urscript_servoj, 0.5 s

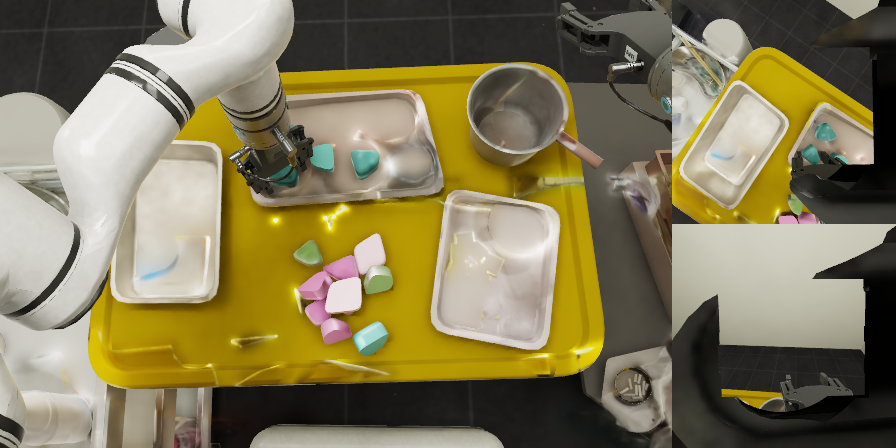R joints 29 121 -67 -109 -162 -80 175, 521 -225 179, 81 13 -58, 15 -99 -2, 62. L joints -78 -107 110 29 123 86 -245, 421 110 17, 0 1 -100, 59 -81 0, 42. Camera 164 4 700, 27 6 -96, 0 -100 -6
servoj([0.5035, 2.1146, -1.1768, -1.8975, -2.8334, -1.3881, 3.0597]) # right
rq_move(0) # right
servoj([-1.3649, -1.8625, 1.9249, 0.5032, 2.1431, 1.4928, -4.2759]) # left
rq_move(81) # left

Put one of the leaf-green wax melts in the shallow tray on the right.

servoj([-1.3798, -1.8130, 1.9113, 0.5883, 2.1269, 1.5797, -4.3123]) # left
rq_move(80) # left
